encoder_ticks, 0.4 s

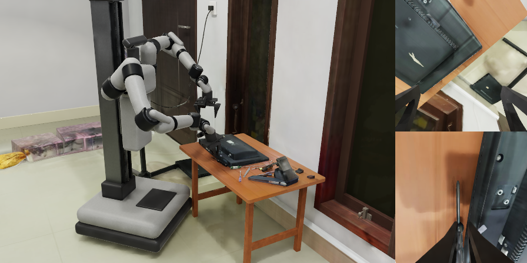R joints -41 29 -73 -110 -46 18 -64, 384 68 39, 17 23 -96, 57 77 28, 11. L joints -82 90 -94 -136 1 37 -59, 270 270 173, 0 3 -100, -100 -3 0, 89. Camera 922 -1651 816, -32 88 -34, 94 35 0
1581,2380,1220,798,1525,2255,1318,11,1116,3073,982,503,2058,2470,1377,89

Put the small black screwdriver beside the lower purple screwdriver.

1602,2353,1217,845,1514,2242,1328,12,1116,3073,982,503,2058,2470,1377,89
